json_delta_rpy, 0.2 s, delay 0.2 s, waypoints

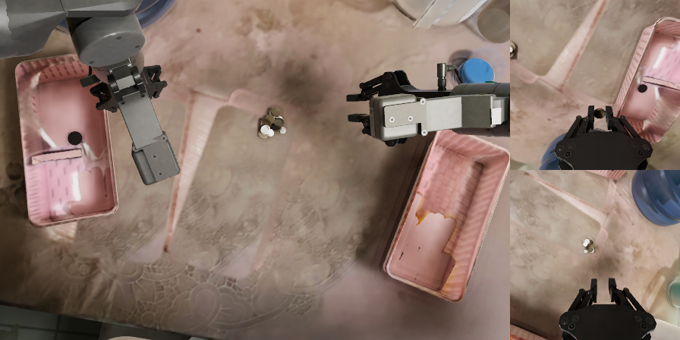R 398 -120 132, 12 66 -74, 88 27 39, 18. L 363 164 94, 0 0 -100, -51 86 0, 18. Camera 145 25 847, 20 -4 -98, 16 -98 8

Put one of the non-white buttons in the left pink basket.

{"right": {"position": {"x": 7.4, "y": 46.9, "z": -30.0}, "rotation": {"roll": -19.3, "pitch": -15.6, "yaw": 36.8}, "grip": 0.23}, "left": {"position": {"x": -14.0, "y": 83.8, "z": 0.0}, "rotation": {"roll": 0.2, "pitch": 0.4, "yaw": -17.9}, "grip": 0.18}}
